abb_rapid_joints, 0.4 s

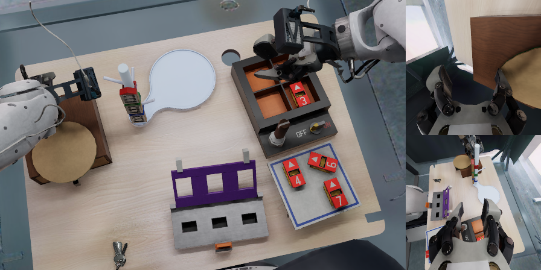R joints 42 -50 -69 -87 -3 -50 -16, 488 -142 300, 17 85 -50, 98 -19 1, 41. L joints -13 -64 60 -75 26 -11 -20, 594 295 105, 50 5 -86, -86 -9 -50, 100. Camera 128 39 1029, 32 -7 -95, -21 -98 0
T_ROB_R: MoveAbsJ [42.2,-50.2,-68.6,-86.9,-3.3,-50.2,-15.6], vmax, fine, tool0;
T_ROB_R: g_MoveTo 40.6;
T_ROB_L: MoveAbsJ [-13.5,-64.0,60.1,-74.7,26.0,-10.6,-20.0], vmax, fine, tool0;
T_ROB_L: g_MoveTo 99.6;

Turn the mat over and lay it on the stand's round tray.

T_ROB_R: g_MoveTo 41.9;
T_ROB_L: MoveAbsJ [-13.6,-63.9,60.4,-75.1,26.1,-10.6,-20.3], vmax, fine, tool0;
T_ROB_L: g_MoveTo 100.0;
